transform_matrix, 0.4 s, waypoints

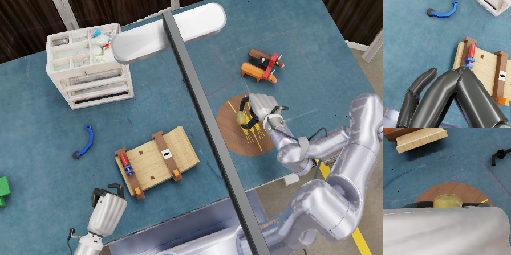R 369 -255 79, 14 64 -76, 96 -28 -7, 44, tips -15 93 120, -32 125 144, -31 74 86, -43 74 67, -58 71 57. L 277 200 150, 61 -6 -79, 32 -89 32, 27, tips 20 96 117, 44 115 141, 34 77 77, 47 83 63, 62 81 51. Camera -24 59 1262, 33 -12 -94, -35 -94 0
right matrix: 0.255 0.957 0.136 0.369 0.716 -0.281 0.639 -0.255 0.650 -0.065 -0.757 0.079; gripper: 0.044; thumb: -0.015 0.093 0.120; index: -0.032 0.125 0.144; middle: -0.031 0.074 0.086; ring: -0.043 0.074 0.067; little: -0.058 0.071 0.057
left matrix: 0.721 0.324 0.613 0.277 0.449 -0.892 -0.057 0.200 0.528 0.317 -0.788 0.150; gripper: 0.027; thumb: 0.020 0.096 0.117; index: 0.044 0.115 0.141; middle: 0.034 0.077 0.077; ring: 0.047 0.083 0.063; little: 0.062 0.081 0.051

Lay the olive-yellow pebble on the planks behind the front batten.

right matrix: 0.087 0.996 0.006 0.356 0.755 -0.070 0.652 -0.097 0.650 -0.053 -0.758 0.088; gripper: 0.000
left matrix: 0.720 0.324 0.614 0.277 0.450 -0.891 -0.057 0.200 0.529 0.317 -0.787 0.150; gripper: 0.031; index: 0.044 0.114 0.141
